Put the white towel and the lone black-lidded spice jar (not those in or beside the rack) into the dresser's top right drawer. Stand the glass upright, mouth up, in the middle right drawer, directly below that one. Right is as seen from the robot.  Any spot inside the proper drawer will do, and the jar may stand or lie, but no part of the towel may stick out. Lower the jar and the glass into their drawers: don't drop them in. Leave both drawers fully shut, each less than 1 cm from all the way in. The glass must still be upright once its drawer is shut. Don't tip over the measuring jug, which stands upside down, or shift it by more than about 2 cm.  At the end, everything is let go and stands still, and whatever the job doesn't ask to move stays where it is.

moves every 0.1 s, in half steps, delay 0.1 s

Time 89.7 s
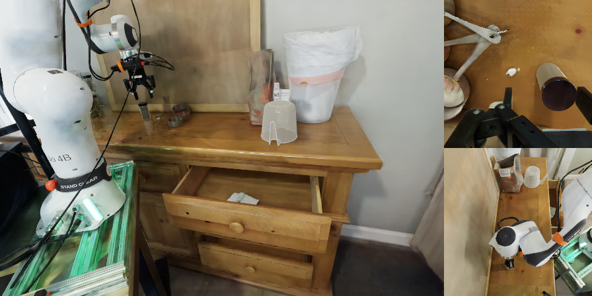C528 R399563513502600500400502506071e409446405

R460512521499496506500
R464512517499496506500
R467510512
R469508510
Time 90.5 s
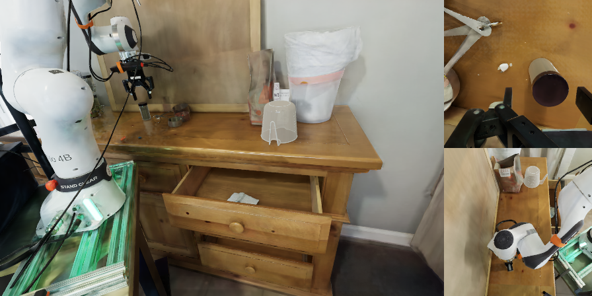C528 R395564515501600500400501504071e409448408

R490502503
hold
hold
R499498496
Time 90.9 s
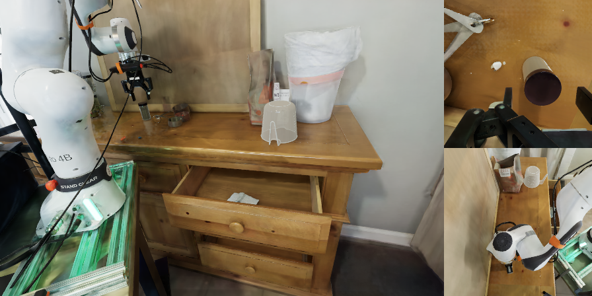C528 R393565516500600500400500503071e410448409

R499498496
R499498494
R499498494
R499498494
R499498494
R501498496
R501498496
R501498496
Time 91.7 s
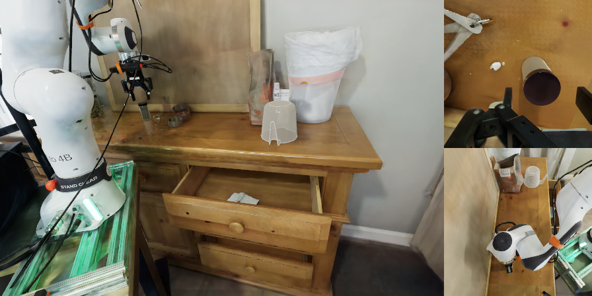C528 R393565516499600500400499504071e410449410

hold
R500526498
R500554498
R500562500
R501564506
R503548512
R506532513505500495500
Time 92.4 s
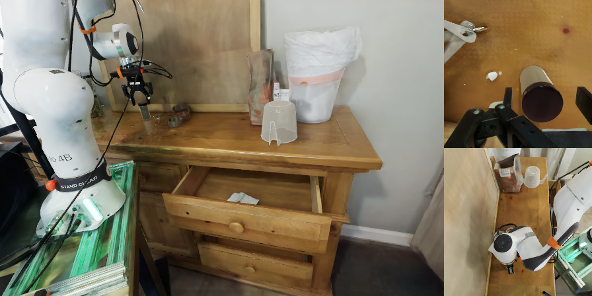C528 R392571514498600498400498504071e411449411

R506520513505500495500
R506512513505498495500
R506512513505498495460
R506512513505498495460
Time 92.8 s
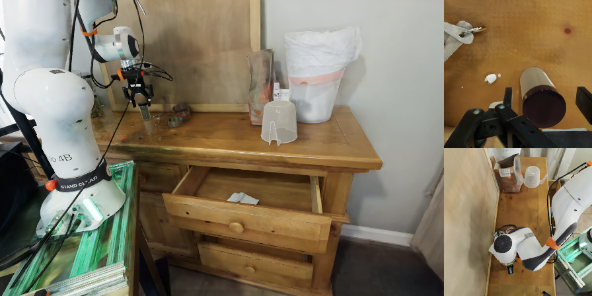C528 R393572514498600498400498505068e412450412

R503512510503498496460
R501510506502500498460
R501506504502500500460
R500504502500500500460
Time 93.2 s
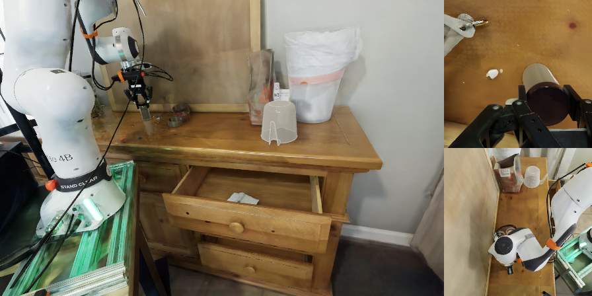C528 R393573516500600500400500504044e411451413

R502504500500500500460
R500504500500500500460
R500504500
R500504498
R500504498
R500504498
R500502498
R500500498
R500452498
R500402498
R500402498
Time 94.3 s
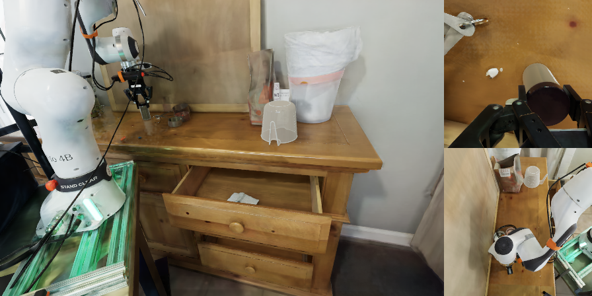C528 R393572516500600501400500504044e411450412

R499410494
R497434488
R496454486
R496464486497496504490
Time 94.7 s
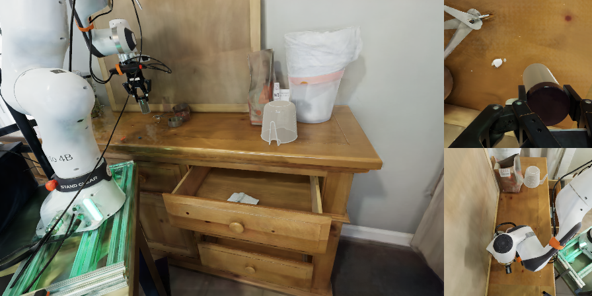C528 R394565517502600502400502505044e409448410

R496466486497496504490
R497468490
R499474494
R498484496
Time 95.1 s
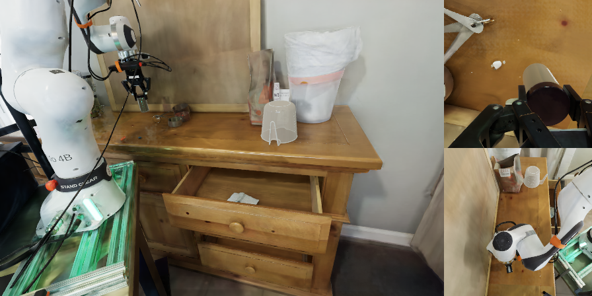C528 R393562516500600500400500504044e409448408

R500496498
hold
R500506500
R500506502
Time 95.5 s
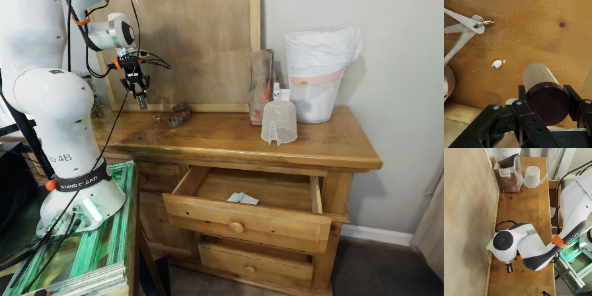C528 R393560515500600500400500504044e408447407

R500506500
R498506500
R498506500
R498506502
R499504504
R499504504
R499502504
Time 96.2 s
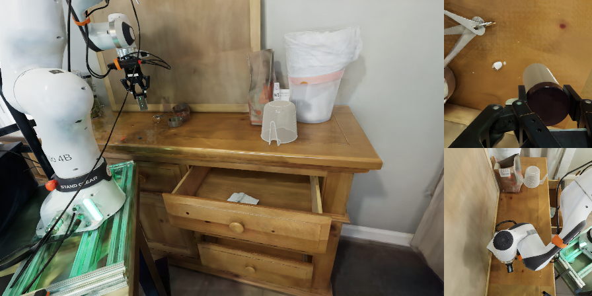C528 R393561515500600500400500504044e408447407

R499502504
R499500506
R499500506
R499500506
R512462486
R526424468500502500490
R543422444500506498490
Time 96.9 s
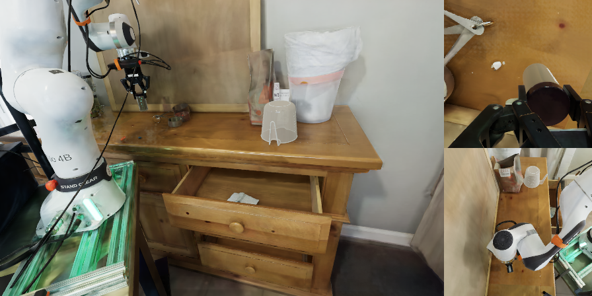C528 R393559515498600500400498504044e408446405

R558432420499508496490
R562454401499508494490
R563476389497508494490
R566486385497508494490
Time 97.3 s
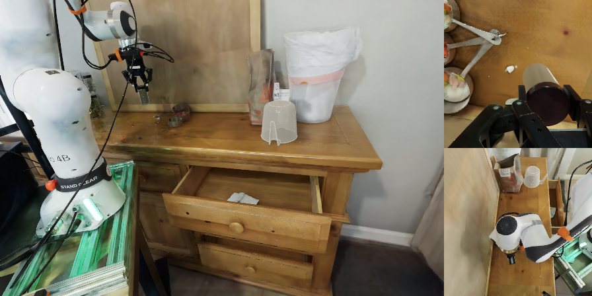C528 R401552507497600501400497508044e404442396

R566490387499510494490
R555490408499508494490
R553490413501508494490
R553490413501508496490
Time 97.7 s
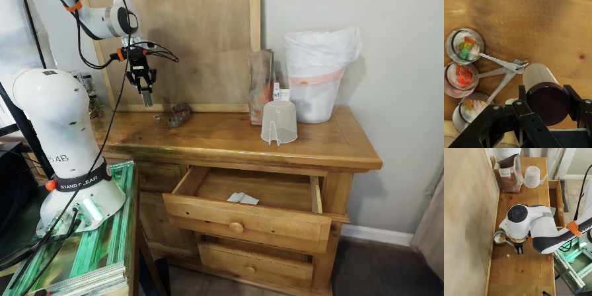C528 R409551495498600499401498513044e398439386

R559492408503510496490
R551492421503508496490
R550490419503508496490
R552490417503508496490
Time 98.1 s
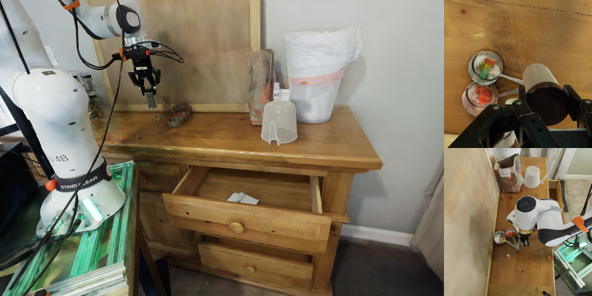C528 R416551486498600498401498517044e394439380

R557490410503508496490
R547490424503506496490
R547490422503508496490
R548492417503508496490
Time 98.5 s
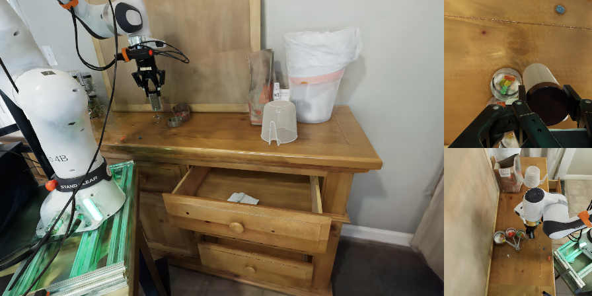C528 R423551476499600499402499521044e389439373

R553492411504510498490
R545492424504508498490
R545492422504508498490
R544492420502508498490
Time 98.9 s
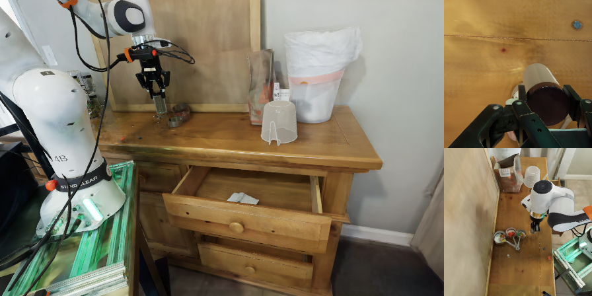C528 R431551466499600499403499526044e386439366

R549492411502508498490
R541492424502506498490
R542490420502506498490
R544490416500508498490
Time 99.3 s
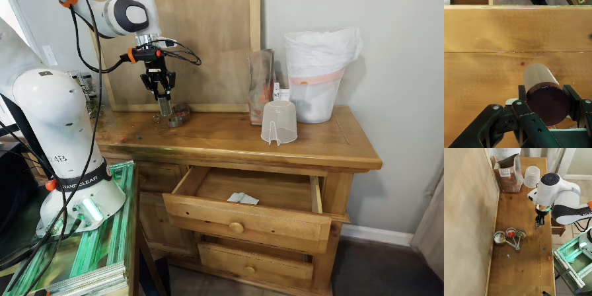C528 R439551456499600500405499530044e382440361

R549490407500508498490
R540490420500506498490
R542492416498506496490
R545492412498506496490
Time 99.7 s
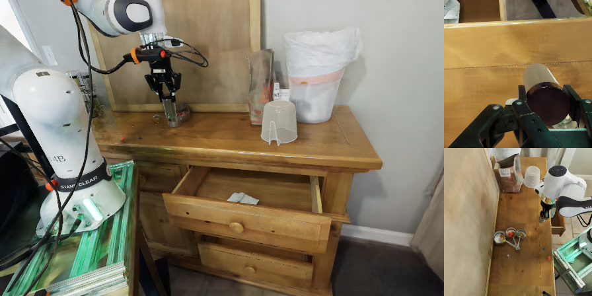C528 R446551446498600502406498535044e379442357

R552492405496506497490
R542492418498506496490
R544492418498506496490
R544492414496506497490
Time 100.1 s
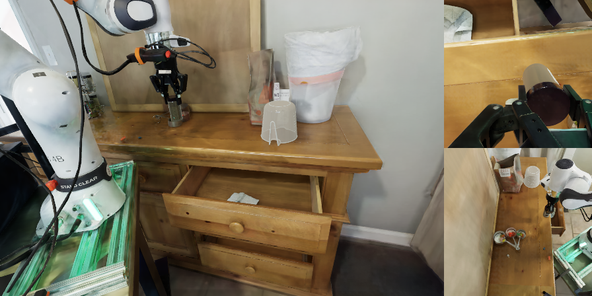C528 R452551437498600502408498539044e376443355

R551494405496506497490
R540494420496504497490
R540494418498506496490
R542494416496506497490
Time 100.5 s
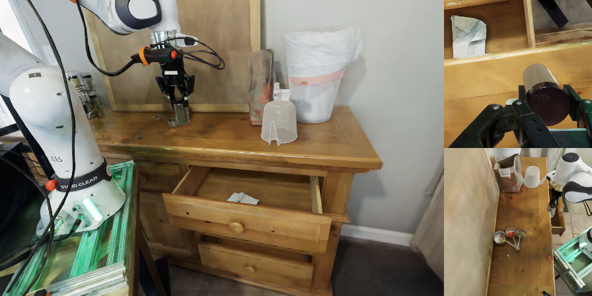C528 R460551426499600502410498543044e374444354

R547494407496506497490
R539494423496504499490
R538498421498506498490
R540504418498506498490
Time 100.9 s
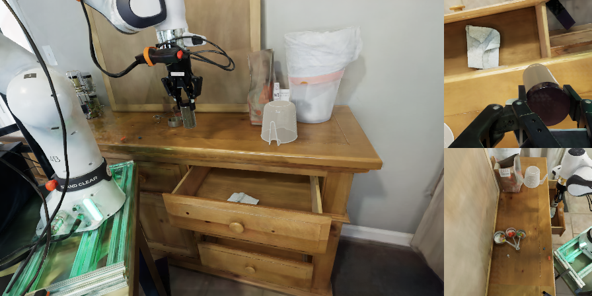C528 R468551416499600502412499547044e373444355

R544508416496508499490
R546524418496510499490
R547540424496510499490
R539542439496508499490
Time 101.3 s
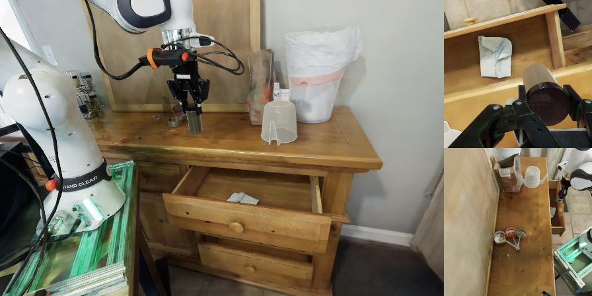C528 R474553405500600502415499552044e374443356

R534560449496508499490
R531574456496508499490
R526572463496506499490
R517582472496506501490
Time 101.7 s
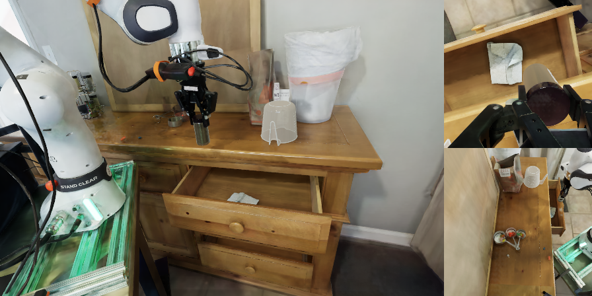C528 R478562399500600502418499557044e380441359

R513590478496508501490
R510598483496508499490
R506576485496508499490
R504578487496508501490
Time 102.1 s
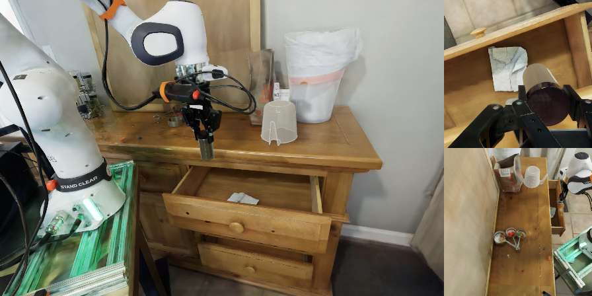C528 R479574398500600502420499560044e390439364

R505580491496510501490
R505592491496510499490
R501578492496508501490
R495584495496508501490
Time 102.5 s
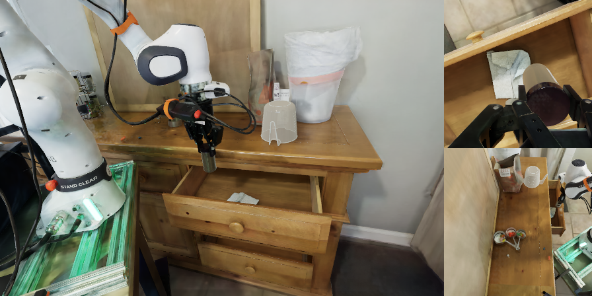C528 R480585398500600501422499563044e402438369

R492588497496508501490
R488596500498510500490
R488576502498506500490
R477576507
